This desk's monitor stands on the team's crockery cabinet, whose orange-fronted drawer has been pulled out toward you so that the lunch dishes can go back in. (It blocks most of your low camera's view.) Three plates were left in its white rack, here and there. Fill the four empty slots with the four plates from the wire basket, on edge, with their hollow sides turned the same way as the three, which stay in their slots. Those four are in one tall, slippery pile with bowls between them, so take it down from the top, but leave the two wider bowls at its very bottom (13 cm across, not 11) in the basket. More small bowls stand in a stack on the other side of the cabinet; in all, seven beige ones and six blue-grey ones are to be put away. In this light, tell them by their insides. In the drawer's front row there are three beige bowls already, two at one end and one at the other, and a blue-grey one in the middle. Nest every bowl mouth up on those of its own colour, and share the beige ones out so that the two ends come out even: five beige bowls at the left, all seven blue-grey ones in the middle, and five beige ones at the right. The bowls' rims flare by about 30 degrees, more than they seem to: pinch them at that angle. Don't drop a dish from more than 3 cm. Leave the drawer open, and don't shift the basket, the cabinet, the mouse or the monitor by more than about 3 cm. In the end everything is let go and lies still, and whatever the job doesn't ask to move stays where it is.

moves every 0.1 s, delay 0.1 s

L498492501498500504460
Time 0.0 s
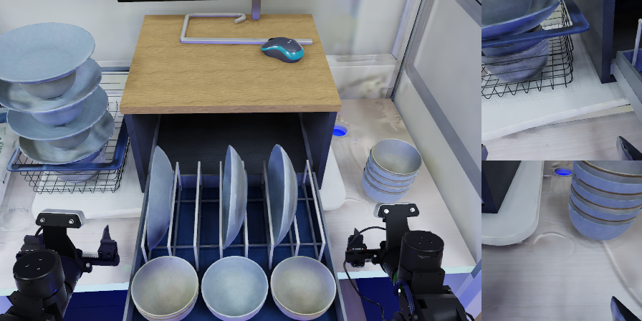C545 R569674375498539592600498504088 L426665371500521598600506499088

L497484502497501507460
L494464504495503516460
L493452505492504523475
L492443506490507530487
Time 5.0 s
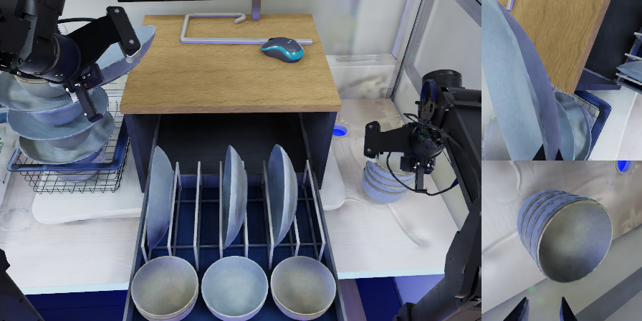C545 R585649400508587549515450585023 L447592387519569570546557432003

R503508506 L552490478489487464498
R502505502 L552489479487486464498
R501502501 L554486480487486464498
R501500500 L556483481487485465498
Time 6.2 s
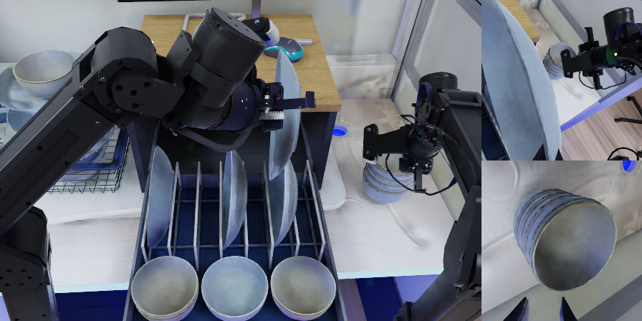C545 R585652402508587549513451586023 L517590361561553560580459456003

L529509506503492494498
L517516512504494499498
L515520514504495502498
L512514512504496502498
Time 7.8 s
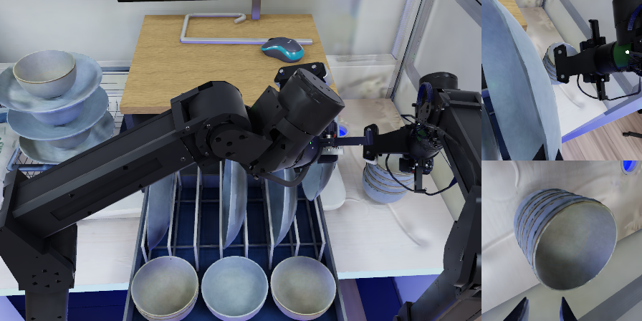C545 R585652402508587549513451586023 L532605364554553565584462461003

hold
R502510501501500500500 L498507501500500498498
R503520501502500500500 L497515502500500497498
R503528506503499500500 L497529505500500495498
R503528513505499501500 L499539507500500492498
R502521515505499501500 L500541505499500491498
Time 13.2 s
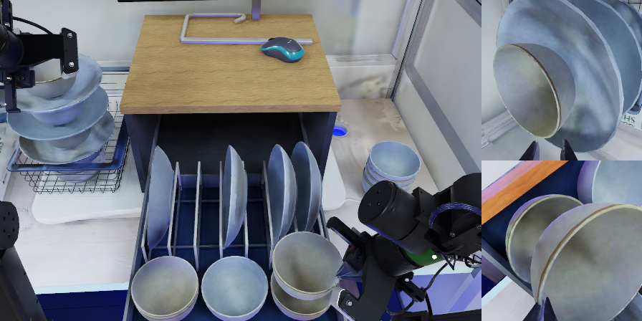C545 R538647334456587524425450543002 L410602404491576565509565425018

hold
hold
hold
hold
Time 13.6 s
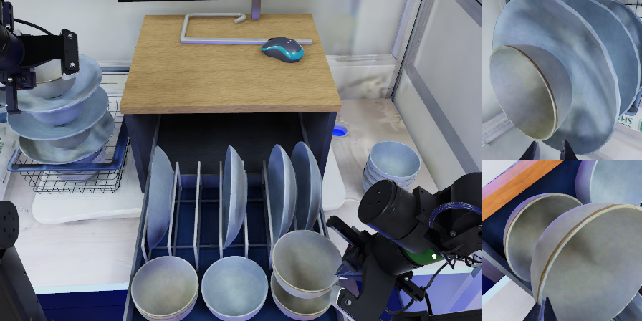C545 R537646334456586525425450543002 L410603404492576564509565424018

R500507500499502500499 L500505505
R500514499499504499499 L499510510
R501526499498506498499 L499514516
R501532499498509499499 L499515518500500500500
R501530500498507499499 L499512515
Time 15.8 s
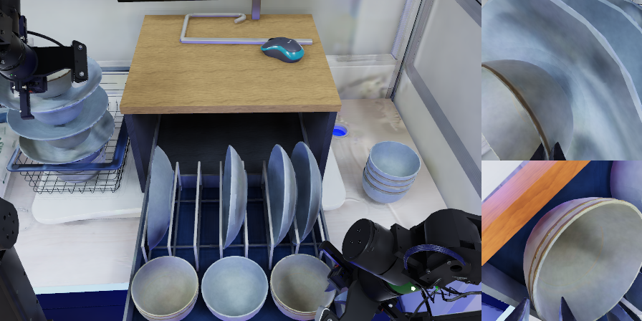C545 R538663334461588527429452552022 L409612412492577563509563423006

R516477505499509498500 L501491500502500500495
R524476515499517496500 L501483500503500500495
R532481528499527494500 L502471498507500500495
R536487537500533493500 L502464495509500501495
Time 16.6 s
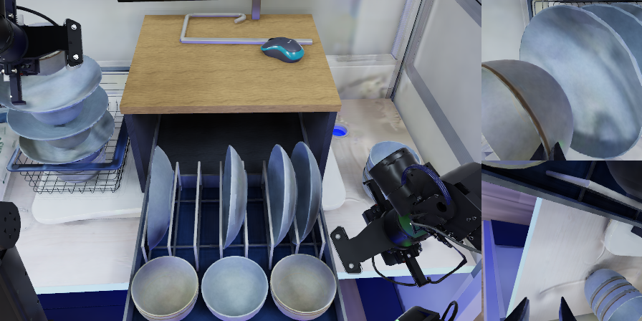C545 R559652355494591541470459586022 L413598405494571570505571429006

R538496561506523503500 L535508440491518499495
R539496564507520504500 L536514439491520500495
R539498565508516504500 L535519440492521501495
R538500565508514504500 L534520442494522501495
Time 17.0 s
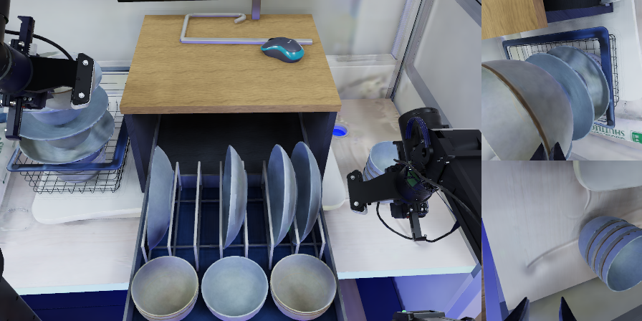C545 R576653381507590544503456590022 L428601380511578561486562423006

R532504557507510503500 L532523443496524501495
R527508549506506503500 L532524444497526501495
R515510532505502502500 L532524446498528500495
R506510521504500501500 L531526449498529499495
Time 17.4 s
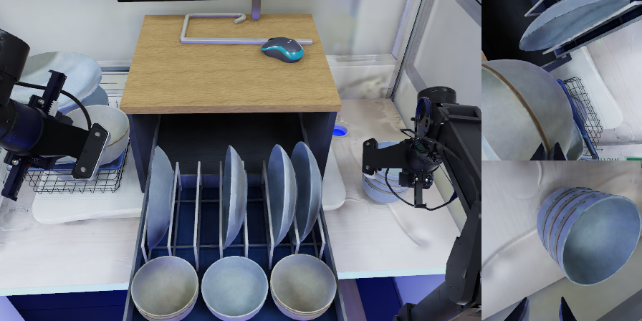C545 R586657398509588547514453587022 L441610358529581551459559430006

R500505510503500500500 L528532453498529499495
R500501505 L528537456499528500495
R500497503 L526546463498523501495
R501497502 L523552470498516503495
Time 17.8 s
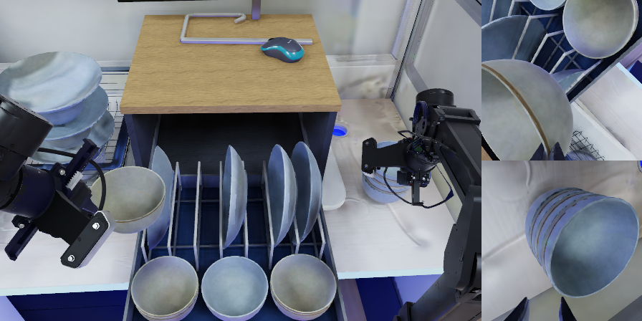C545 R586659400509588548514452587022 L450623341544582536437557447005

R501497502 L519548478499507503495
R501497502 L516539482500501501495
R501497501 L510527493
R500498501 L504520500500496499495
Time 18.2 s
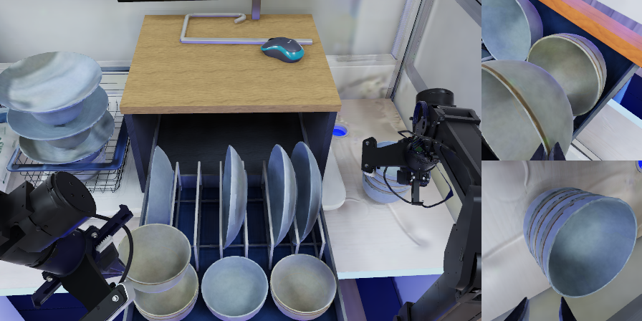C545 R586659401509587548514451586022 L458642331545585528428553455005

L502510503501497499495
L502503502
L501500503
L501500502
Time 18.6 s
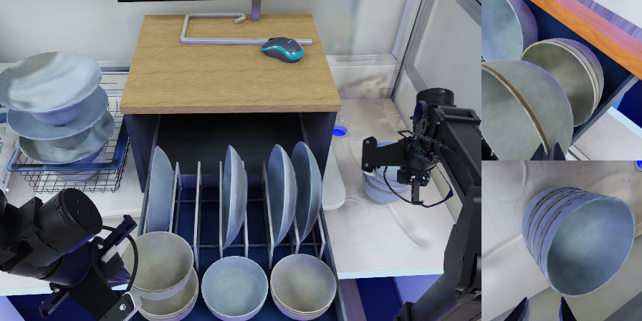C545 R586659401509587549514451586022 L458644331545584529430554454005

hold
hold
hold
hold
hold
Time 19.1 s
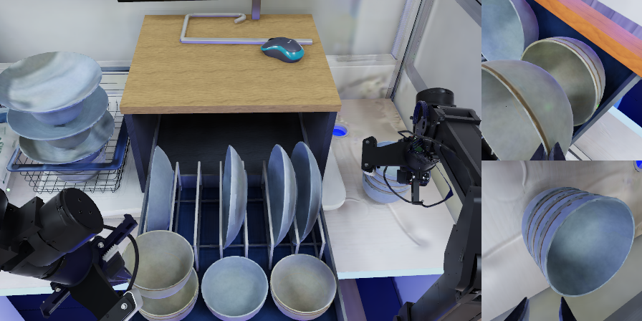C545 R586659401509587549514451586022 L458644332545584530430554453005

hold
R501506503501500500500 L501507501
R501513507502500500500 L501514501500500499495
R501520511502500501500 L502524500501500497495
R501523513503500501500 L503530499501500496495
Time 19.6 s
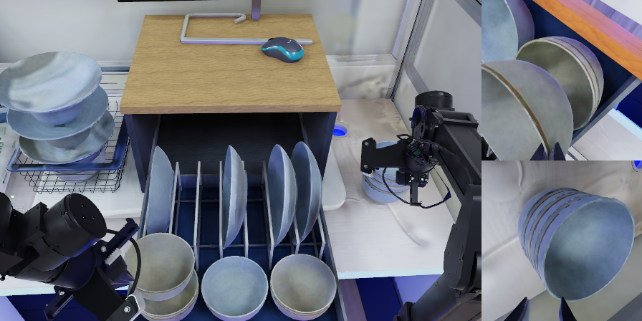C545 R586661403509586550514449585022 L458648332545584531431555453005

R501519511 L503527500501500497495
R500514510 L503520500
R500509507500499501487 L503513500
R499508504499499501487 L502511500
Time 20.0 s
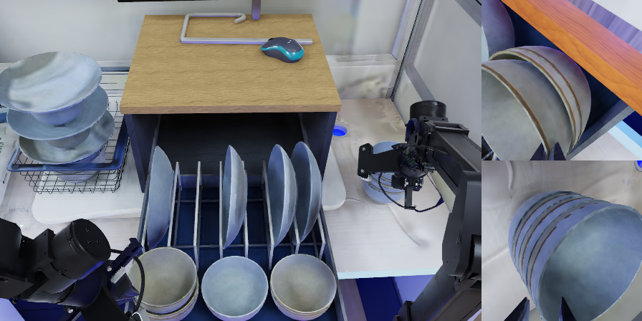C545 R587667406509585552514447583019 L458658332547582532432557453005

R499506501499499501493 L501506500500501499517
R499503501 L501502499500501499517
R499502501 L501501499500501499513
R499502501 L499502499
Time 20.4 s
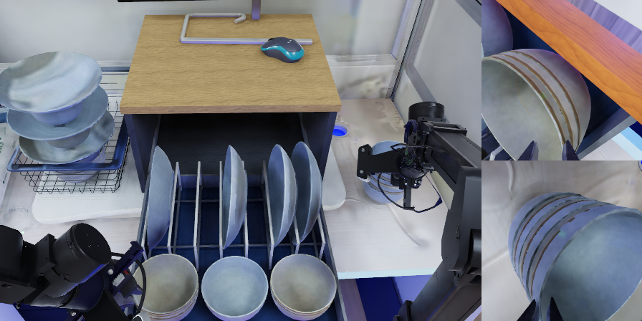C545 R587669407509585552514448584008 L459660333549581533433559454020

R499502501 L499502499
R499502501 L499502498
L499502498
R499501500500500500492 L499502499
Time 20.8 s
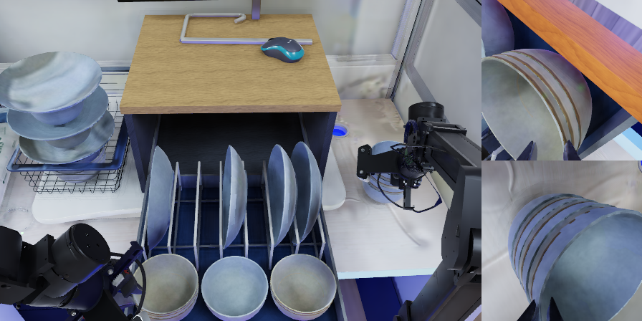C545 R587669407509585552514448584008 L459660333549581533433559454021

R499501500500500500492 L499502499
L499502498
L499501498
hold
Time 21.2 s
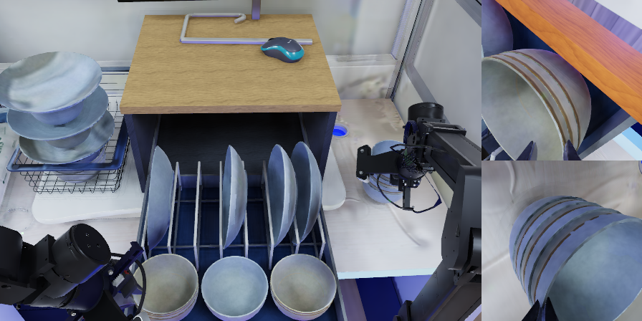C545 R587669407508585552514448584004 L459660333549581533433559454021

L495493497499500501509
L491485495499500500509
R500491500 L481470504500492500505
R500482499 L473461514501485501500
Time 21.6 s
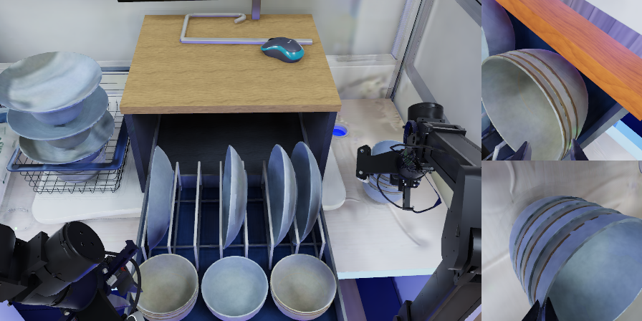C545 R587669407508585551514448584004 L456654331549581532434558453029

R498464497 L467457530503475502500
R496449496 L465458539504469502500
R486444485501497500498 L465459544507468501500
R476447473500495500498 L466460545509469500500
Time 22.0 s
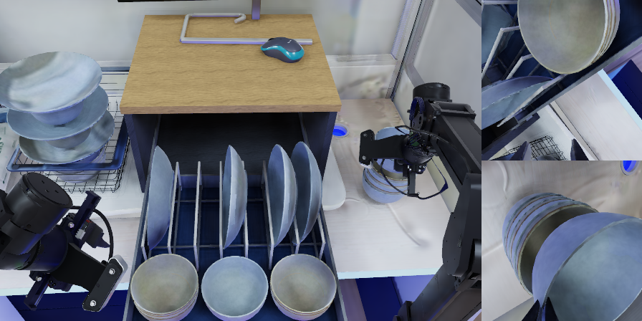C545 R585656406508585552514448584004 L445639343535580549453560436029

R468451460499491500498 L467460545510471498500
R464451456500489499498 L468458547511472497500
R462453452501486499498 L468457550513475496500
R461456451503484499498 L467457552514477496500
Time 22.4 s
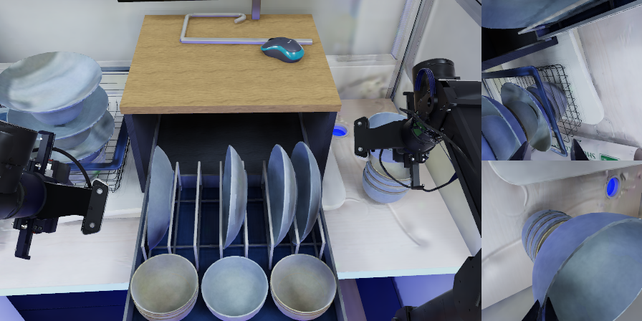C545 R572635390501584554502446584004 L429622362508571570486570430029

R460460450505482500498 L467459554515481496500
R460461451506481500498 L467461555515483497500
R458464452508478502498 L472472551512489498500
R457468454509476504498 L477482546510493498500
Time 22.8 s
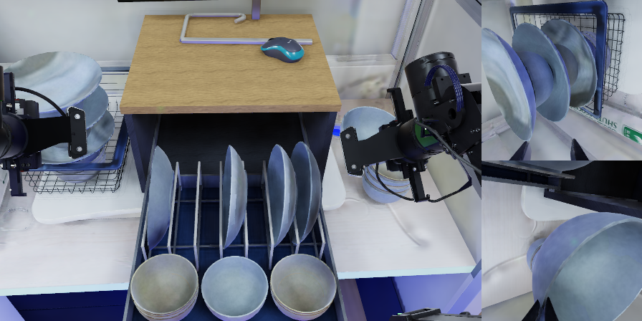C545 R558621373487580558483440578003 L416611380493561579503579439029

R456478455506473505498 L488494533506498499500
R455485456504472505498 L496500523504500500500
R453501458499474501498 L500500511
R451512460495477498498 L500499505
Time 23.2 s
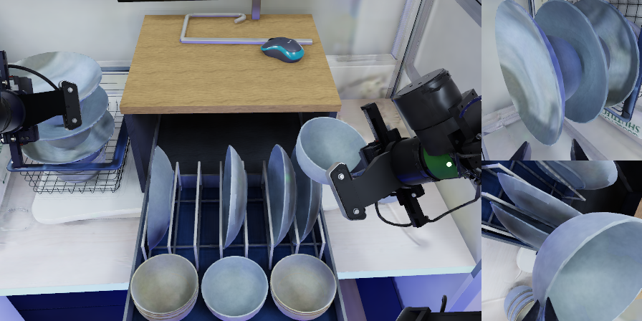C545 R537614351455575549455434559003 L411611392490557582507582443029

R452527466493487494498 L500496502
R452537470493494492498 L500497501
R455543476495502492498 L500497501
R455545479497506494498 L500497501
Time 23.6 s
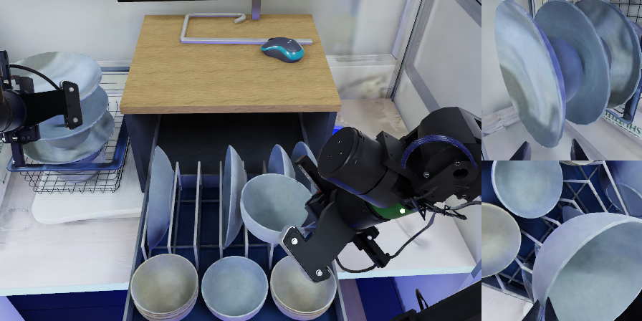C545 R520626339458584534438446557003 L411611392490557582507582444029

R462540483500508497498 L500498500
R468535485501508499498
R482524494502506501498
R492517501503503502498
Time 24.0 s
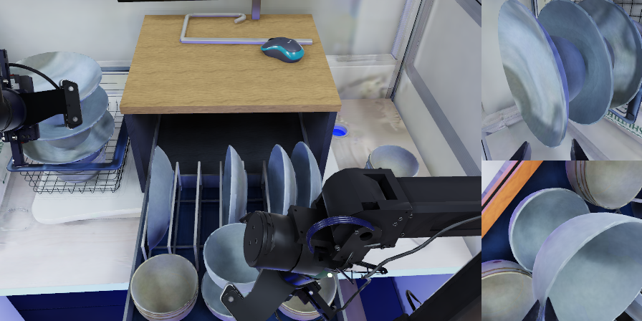C545 R507643330467588533437453562003 L411610392490556583507583445029

R499506505503502502498
R499499505503501502498
R500496505503501502498
R501496505503501501498
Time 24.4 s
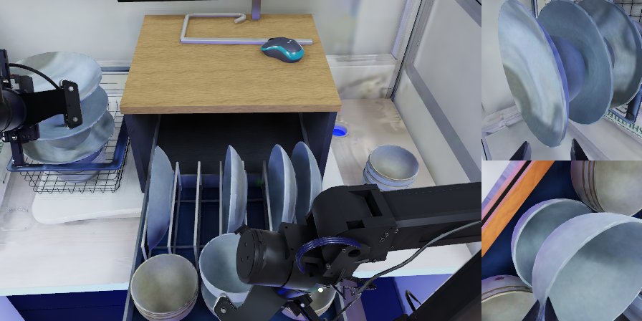C545 R506647329466588534439452563003 L411610392490556583506583445029

R501496505503501500498
R501496505503501500498
R501497504
R501498502
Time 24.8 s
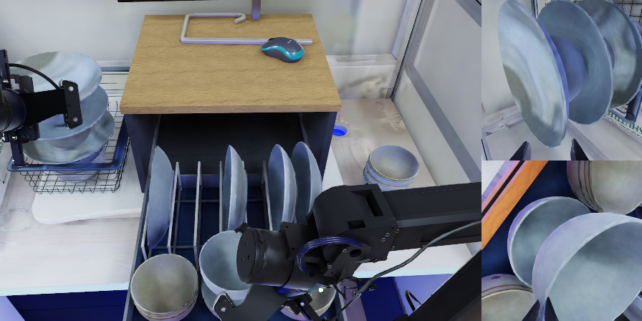C545 R506647330466587536440451563003 L411610392490556583506583445029

hold
hold
hold
hold
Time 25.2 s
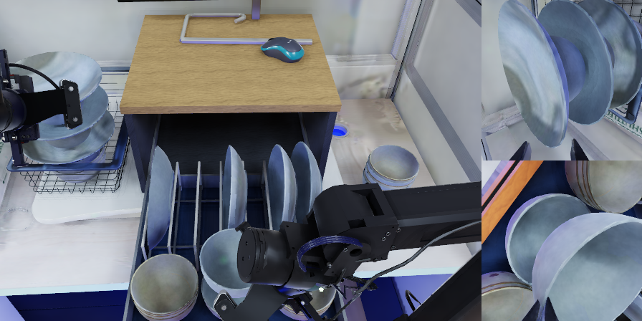C545 R506646331466587536440451563003 L411610392490556583506583445029

R500506500500499499498 L499506505
R500513500500498498498 L499513509502500500500
R500524500500497497498 L498518517
R499530499500497497498 L497518522503500501500
R498528498499497498498 L497513522503500501500
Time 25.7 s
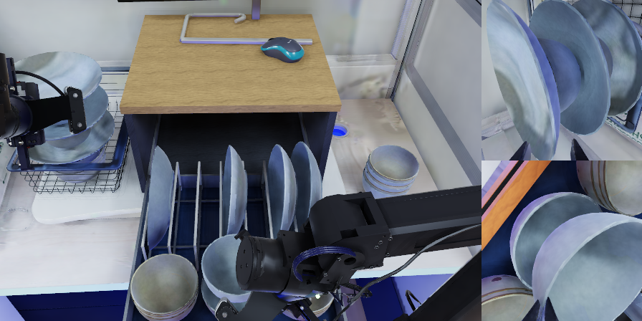C545 R507652331469588537437452561003 L411616396490555583506584446029

R497523498 L498510519
R497517498 L498506515
R498513497 L498506512
R498507497499499501520 L499503507500500500471
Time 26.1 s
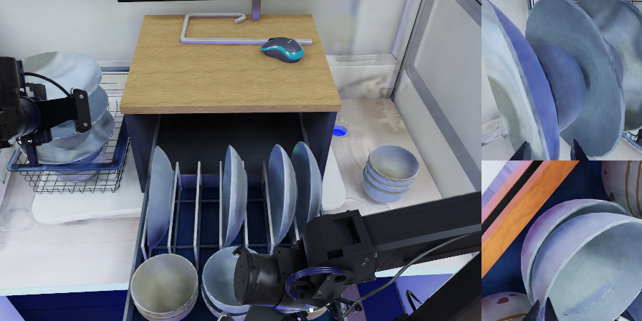C545 R507660331470588536435453560003 L410620403490553584506585447029

R498504498499499500520 L500500503500500500471
R499503498499499500514 L500499501500500500484
R501504497
R502504496
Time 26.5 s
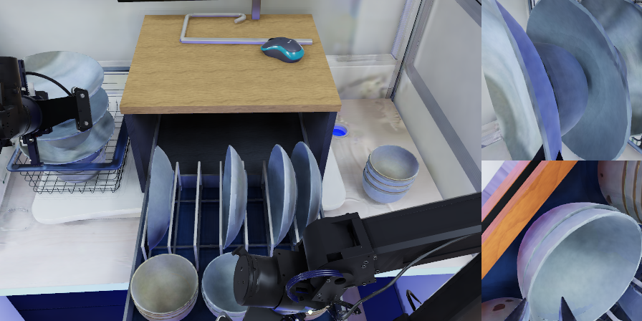C545 R506660331468587537436451559022 L410621404490553584506585447003

R502505497498499498500
R502504497
R501503497
R501503498
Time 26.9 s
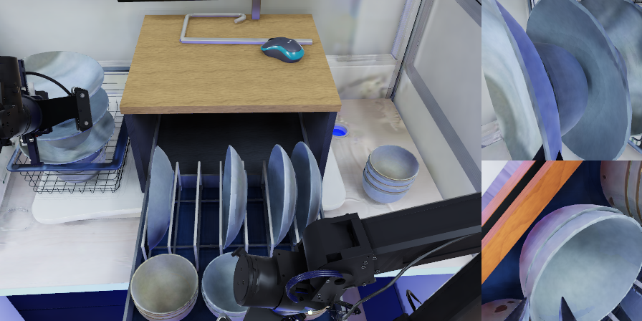C545 R506661331468588536435452559022 L410621404490553584506585447003

R504495496
R506487494
R514477499498502500500 L501491499
R523473505498504500500 L503483498
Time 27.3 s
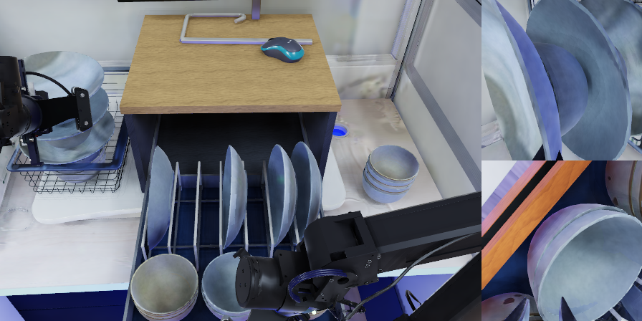C545 R508658330469588535434454559022 L410621404490554584506584447003

R539477519496509499500 L516469489500499495498
R550483530495513499500 L530457482502500489498
R555489538495516499500 L546451473502502483498
R554493539496518499500 L553450468501503481498
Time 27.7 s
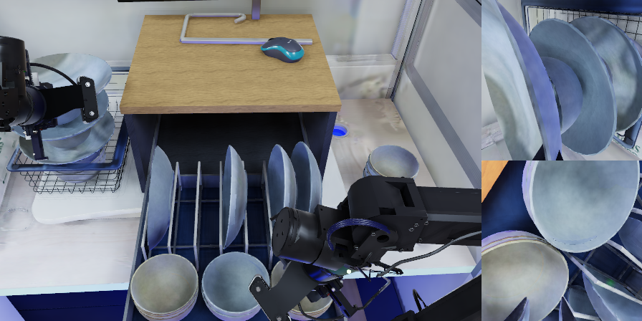C545 R522650339474590535445456571022 L418613398495560580511580440003

R553497540497519500500 L556459463497505480498
R552500540499520500500 L556467463494505480498
R551501541501520501500 L556473462491505480498
R548501542502520501500 L557475463489504479498
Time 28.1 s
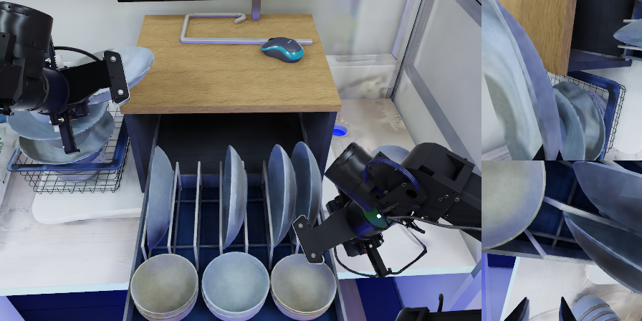C545 R546649358487591540473458587022 L445600382520567572523568430003

R547501545503519501500 L556478463486501476498
R547502547504518501500 L555480465484498474498
R547504549505516501500 L551483468480493471498
R547505550506515500500 L548483471477489469498
